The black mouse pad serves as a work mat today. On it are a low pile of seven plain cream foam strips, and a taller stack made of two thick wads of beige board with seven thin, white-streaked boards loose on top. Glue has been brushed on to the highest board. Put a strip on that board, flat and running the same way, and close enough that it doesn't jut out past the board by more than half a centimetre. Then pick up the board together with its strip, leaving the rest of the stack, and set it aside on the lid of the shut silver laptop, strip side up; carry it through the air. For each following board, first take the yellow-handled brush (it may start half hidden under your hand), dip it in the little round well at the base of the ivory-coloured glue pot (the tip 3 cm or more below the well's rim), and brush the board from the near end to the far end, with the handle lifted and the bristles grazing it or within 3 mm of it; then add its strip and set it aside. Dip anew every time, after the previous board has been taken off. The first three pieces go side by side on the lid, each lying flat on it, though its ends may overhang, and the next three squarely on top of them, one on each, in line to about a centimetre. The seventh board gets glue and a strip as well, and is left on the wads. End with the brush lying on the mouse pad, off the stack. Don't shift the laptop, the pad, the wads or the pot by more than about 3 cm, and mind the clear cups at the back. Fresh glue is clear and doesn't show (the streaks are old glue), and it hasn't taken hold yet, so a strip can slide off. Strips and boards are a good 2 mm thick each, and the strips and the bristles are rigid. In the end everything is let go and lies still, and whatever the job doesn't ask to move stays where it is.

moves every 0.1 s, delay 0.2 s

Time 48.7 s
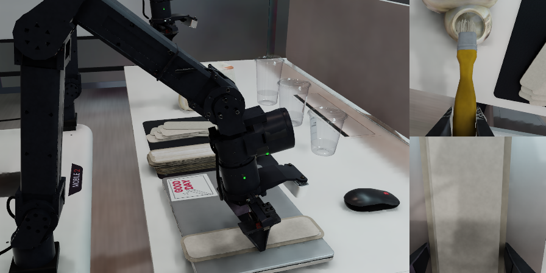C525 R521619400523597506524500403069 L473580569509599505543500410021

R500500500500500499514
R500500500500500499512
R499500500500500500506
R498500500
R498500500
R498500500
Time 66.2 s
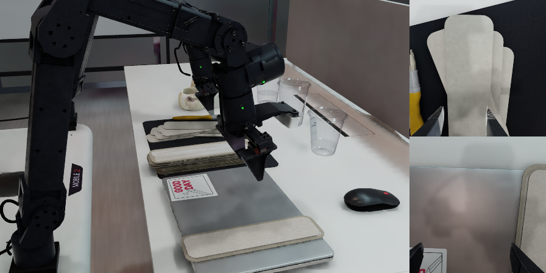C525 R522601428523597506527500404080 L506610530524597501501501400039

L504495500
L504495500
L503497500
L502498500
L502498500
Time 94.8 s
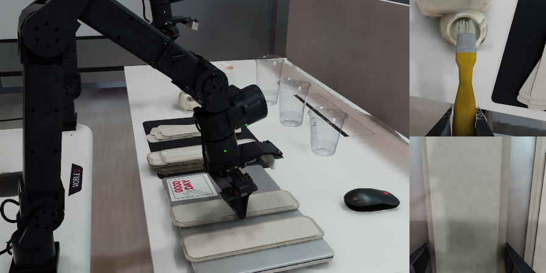C525 R515618422524597505524499403069 L474582568512599505542499409021

R501503500 L493502500500500503490
R500502500 L493502500500500503490
L494502500
L496501500
hold
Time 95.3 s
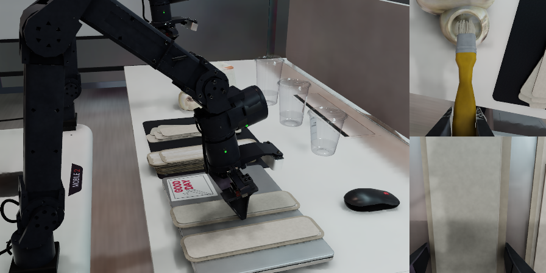C525 R515618422524597505525499403069 L473582568510599505542500409021

hold
hold
hold
R500500500500500500514 L504506502499500504490
R500500500500500500512 L508512503497500507490
R500500500500500500507 L512519505496500510490
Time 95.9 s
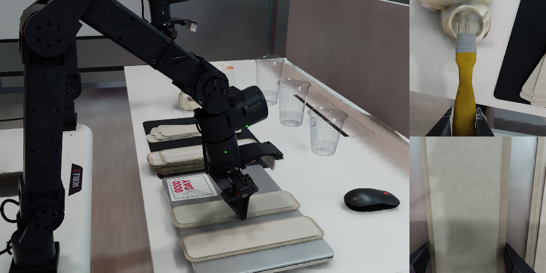C525 R515619422524597505525499403073 L472583568508600504542501409021

L513521505495500511490
R500494500 L512519504495500510490
R500488500 L509515502496500509490
R503477502 L507511501497500507490
R505469504 L505510501497500506490
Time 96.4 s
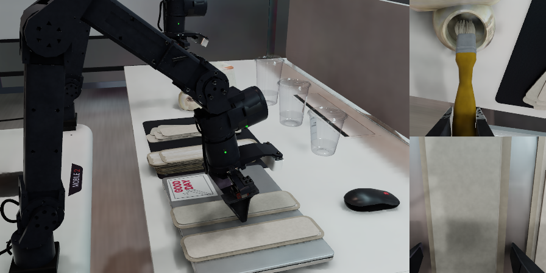C525 R515618422523597505525499403080 L478592571493600497542501409021

R508468507 L502506500498500504490
R510471509500499500500 L500502499
R512475512
R512479512500498501500
R507487507 L497494497501500497490
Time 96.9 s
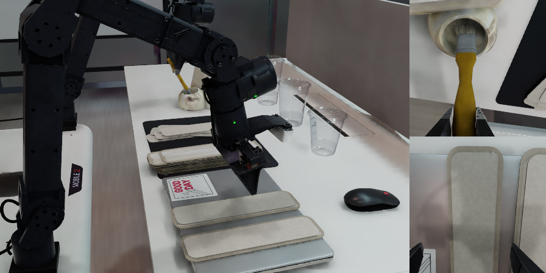C525 R520604426524597506526500403080 L479594571488599495542501409021

R501495502 L493488495502500494490
L489477494505500488490
L487472493506500485490
L487475486505503486490
L488482478504506488490
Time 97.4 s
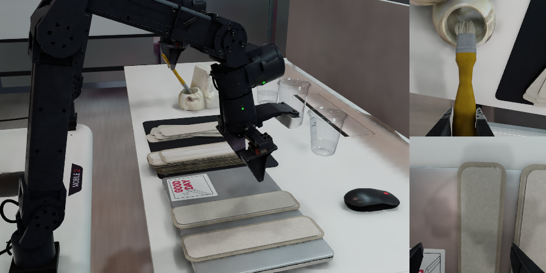C525 R522601427523597506527500404080 L474587569499600500542501409021

L491494470502509492490
L494501467501511495490
L496504466500512497490
L496504467500512497490
L496504466499512496490
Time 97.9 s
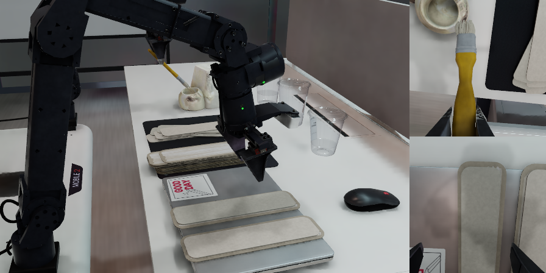C525 R522601428523597506527500404080 L469583557510599503530500405021

L495504466499512497490
L496503465499511497490
L495504465499511497490
L495504465499511496490
L495504466500511496490
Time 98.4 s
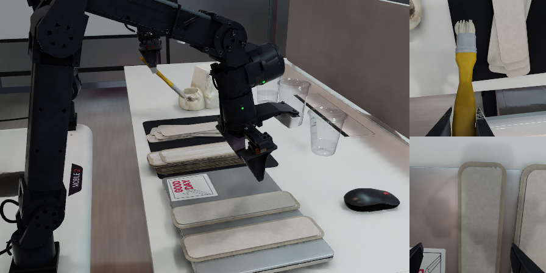C525 R522601428523597506527500404080 L466585538514599500506499400021

L496504466500511497490
L496504466500511497490
L496504465499510497490
L495503465499510497490
L495504465499511497490
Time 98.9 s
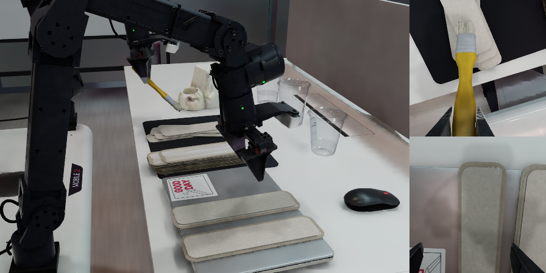C525 R522601428523597506527500404080 L462587521517599496485499401021

L495504465499511496490
L496504465499511496490
L496504464499510497490
L496504464500510497490
L495504464499511497490
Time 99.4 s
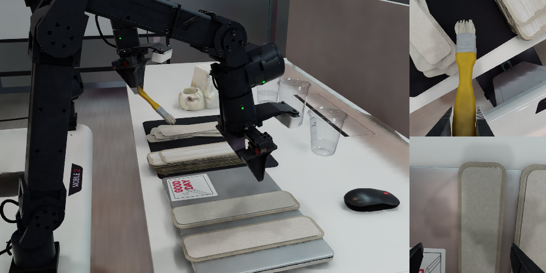C525 R522601428523597506527500404080 L459589504519598492465499406021

L499501477499506497490
L501502479499504497490
L500504478499504497490
L499505477498505498490
L500505481498503498490
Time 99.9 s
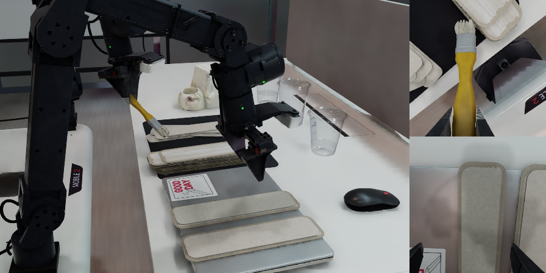C525 R522601428523597506527500404080 L457591492520597490453501412021

L500506485
L500506488
L500505490500500499490
L501503493
L502504493
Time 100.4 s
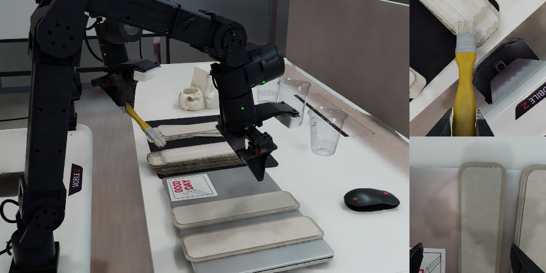C525 R522601428523597506527500404080 L456594486520597489449501414021

L502504492
L501505491
L501505493
L501503495
L502501497
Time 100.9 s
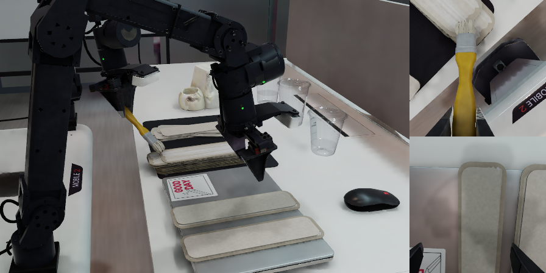C525 R522601428523597506527500404080 L455596484520597489449501414021

L502501497
L502501498
L502501498
L501500498
hold
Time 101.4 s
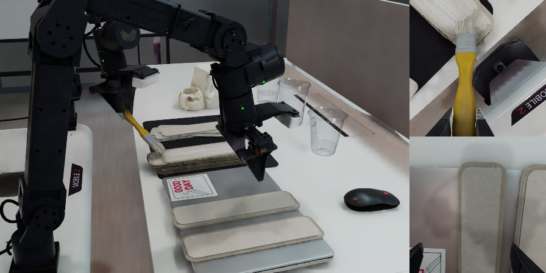C525 R522601428523597506527500404080 L456596483521597489449501414021

hold
hold
L504501500
L507503501
L513503503
L518502505
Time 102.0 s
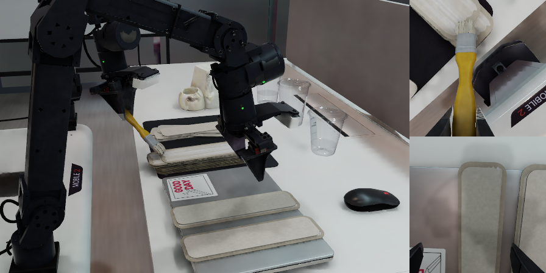C525 R522601428523597506527500404080 L457597483521597489450501414021

L525500506
L529499507
L533499508
L534499508499503500490
L535500508499503500490
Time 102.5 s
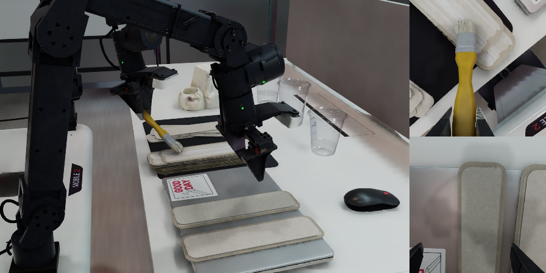C525 R522601428523597506527500404080 L469597488522597490451502413021

L535500508
L534499508
L534499508
L533499508
L533499509
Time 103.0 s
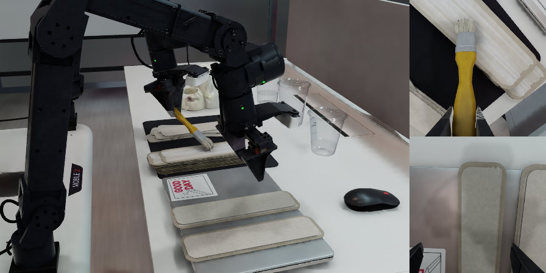C525 R522601428523597506527500404080 L487597493522597489450502413021

L530499509
L526499507
L517499505
L513499503
L511499502
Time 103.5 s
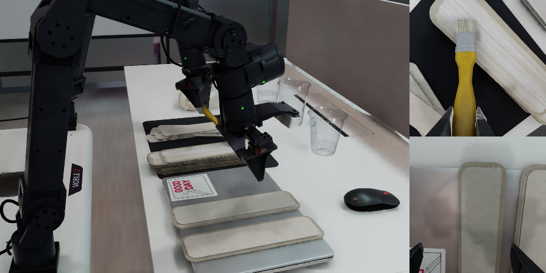C525 R522601428523597506527500404080 L502598498522597490451502413021

L511499502
L507499502
L506499502
L505499501
L505499501
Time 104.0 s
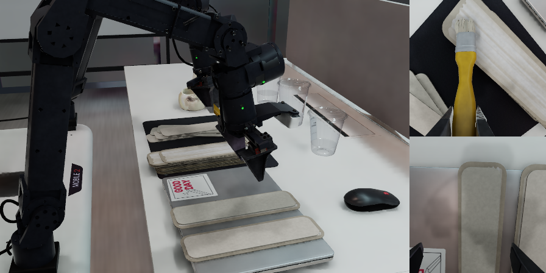C525 R522601428523597506527500404080 L507598499522597489450502414021

L504499501
L504499501
L503499501
hold
hold
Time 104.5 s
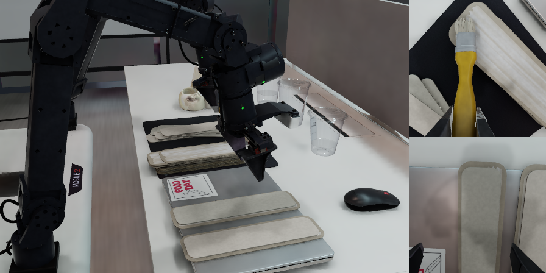C525 R522601428523597506527500404080 L510598500522597489450502414021

L498499499
L498499499
hold
hold
hold
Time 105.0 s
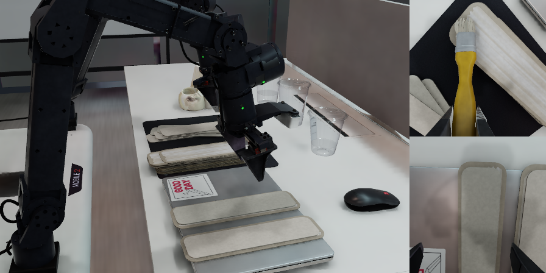C525 R522601428523597506527500404080 L510598500521597488449501414021

hold
L500492501
L499484502499499499490
L494488515498494494490
L489494526497490490490
L491501532497487486490
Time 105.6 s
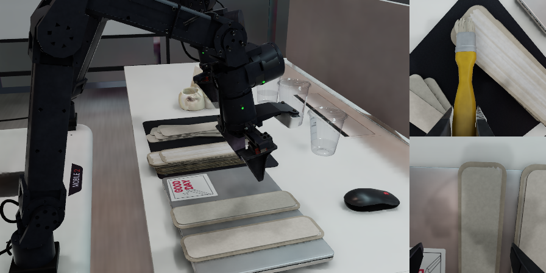C525 R522601428523597506527500404080 L508595501522597488450500413021

L495507532497486483490
L495511532497486483490
L496510531497486483490
L496508532497486483490
L496508532497486483490
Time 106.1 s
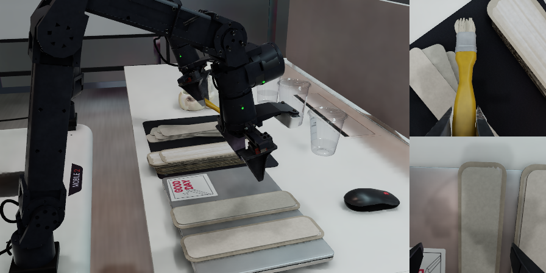C525 R522601428523597506527500404080 L500600517543590490469505405021

L496508532496486483490
L495508533496486483490
L495508533497486483490
L495508532497486483490
L496509531497487483490
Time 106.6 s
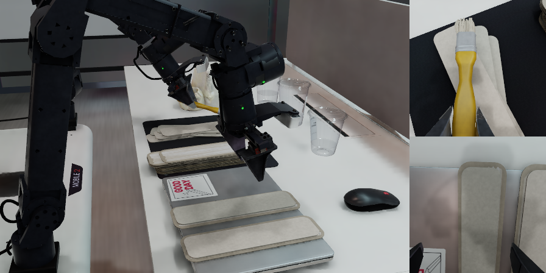C525 R522601428523597506527500404080 L494607532563578498491505401021

L496510531497487483490
L498514525497490485490
L499518519498492487490
L502517511499495490490
L504514506499497493490
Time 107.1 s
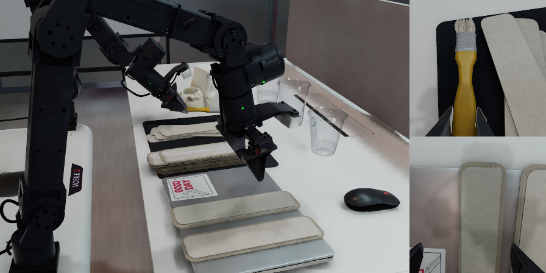C525 R522601428523597506527500404080 L488617545575565508510502400021

L506509503499498494490
L504508502500499496490
L503503501500499496490
L500503501
L498503501
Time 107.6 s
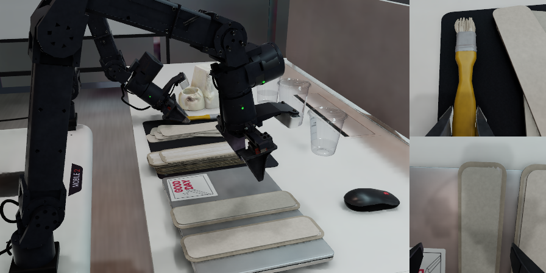C525 R522601428523597506527500404080 L490622547580560510512501401021

L497503500
L497503500500499501514
L497503501500499501512
L497503501500499501509
L498503498
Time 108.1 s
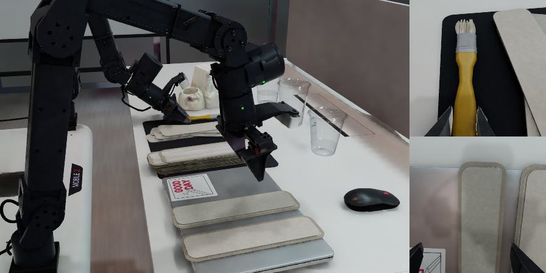C525 R522601428523597506527500404080 L490622548580559512513501401031

L498503498
L498503498
L498496499
L498489499
L502479496499500505508
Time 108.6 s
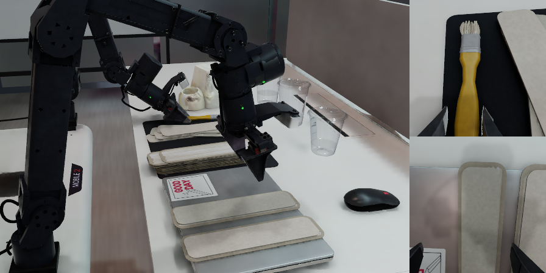C525 R522601428523597506527500404080 L489622547580560511514501401032

L510469493499498506508
L513475490498495511500
L512488488498493516500
L512493487497493518500
L513494487497493518500
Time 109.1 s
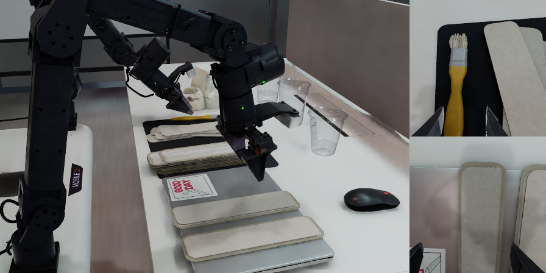C525 R522601428523597506527500404080 L493613542569572510515499401039

L514493487497492517500
L513493487498492517500
L508494494499494511500
L507495495499495509500
L509494494499496509500
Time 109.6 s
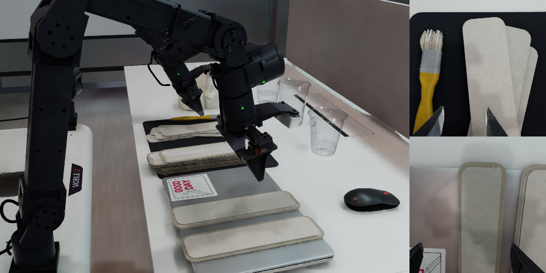C525 R522601428523597506527500404080 L499612534545589509523498403039

L511492493499496508500
L507493496500497505500
L506494497500497504500
L507494497500497504500
L508494496499497504500
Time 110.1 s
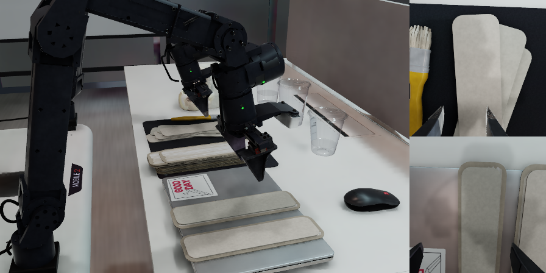C525 R522601428523597506527500404080 L501612531532594509527500404039

L508494496499497504500
L508493496499497504500
L506494497
L504495500
L504495501
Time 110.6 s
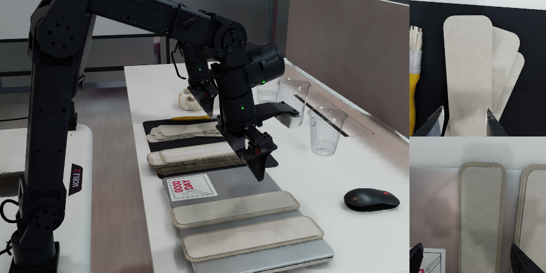C525 R522601428523597506527500404080 L504611529523597508530501405039

L505494502
L506494502
L506495502
L504496502
L503497501
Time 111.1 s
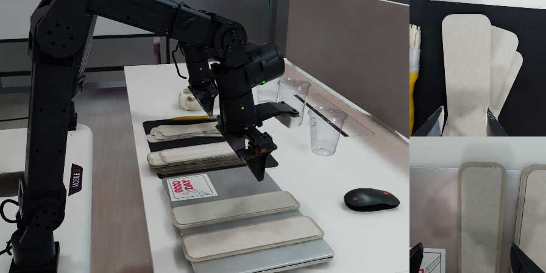C525 R522601428523597506527500404080 L504611529523597508530500405039

L503498501
L502498501
hold
hold
hold
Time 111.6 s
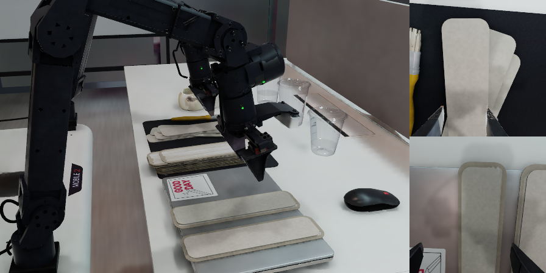C525 R522601428523597506527500404080 L505610529524597508531500405039

L497504499
L494509498
L491515498
L491516497
L494511498
L496508498
L496508498
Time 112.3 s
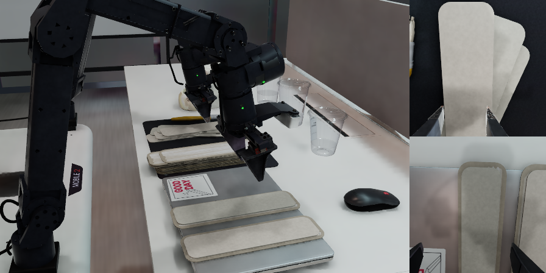C525 R522601428523597506527500404080 L501615528524597508531500405039

L495508498
L496508499
L498508499
L498506499
L498506499
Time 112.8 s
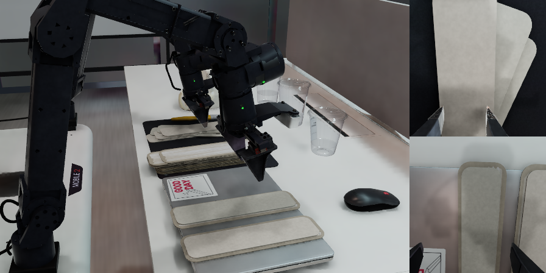C525 R522601428523597506527500404080 L500618528525597508531500405039

L498508500
L498507500
L498505500
L498504500
L498504500
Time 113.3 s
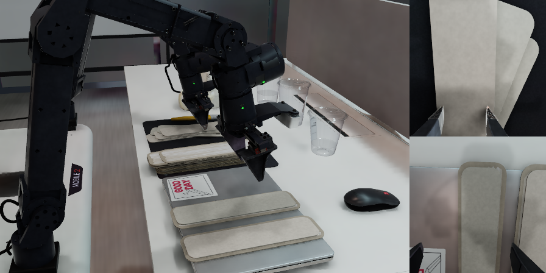C525 R522601428523597506527500404080 L500620528526596508531500405039

L498504500
L498504500
L498503500
L498502500
L499502500
L499502500
L498502500
L499502500
L499502500
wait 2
L499499500
L499497500
L499497500
L499497500
L499497500500499501533
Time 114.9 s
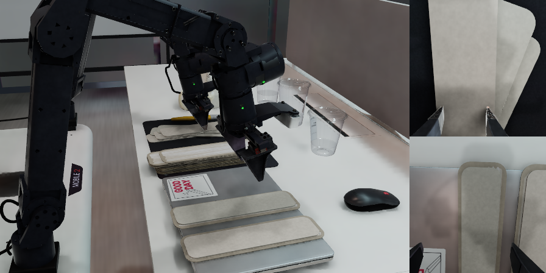C525 R522601428523597506527500404080 L500620528525596508531500405039

L498498500500499501533
L499498498499500500520
L500498496
L500498496
L500498497
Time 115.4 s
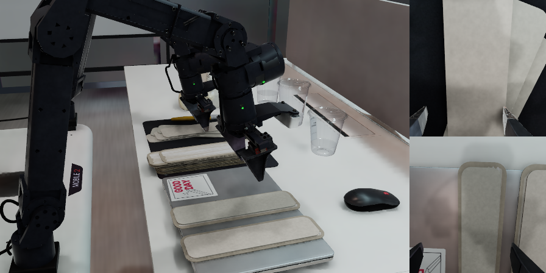C525 R522601428523597506527500404080 L500620529524597510532502405071

L501498499
L502497503
L502497503
L502498502
L502500502
L501501502
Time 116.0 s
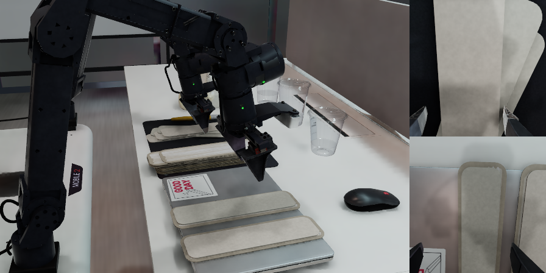C525 R522601428523597506527500404080 L499620527524597508531500405072

L501502501
L501502500
hold
hold
hold
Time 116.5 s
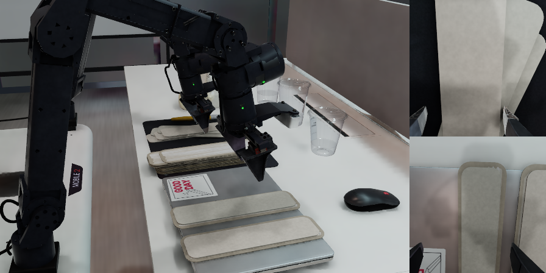C525 R522601428523597506527500404080 L499620527524597508531500405072

hold
hold
L500501501500500500480
L500501501500500500480
L500501500500500500489
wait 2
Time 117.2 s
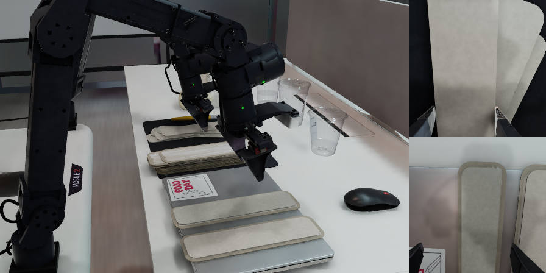C525 R522601428523597506527500404080 L499620527525597508531500405056

hold
L500500500500500500506
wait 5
L500496500
L500492500
L500483499
L501475498
L501469492
L499469486
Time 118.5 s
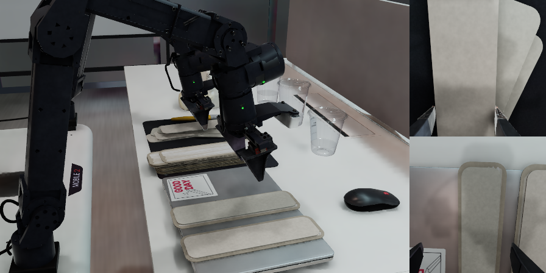C525 R522601428523597506527500404080 L500616527525597508531500405055

L498472478
L498476474
L498480471
L498484473500500501500
L497491484
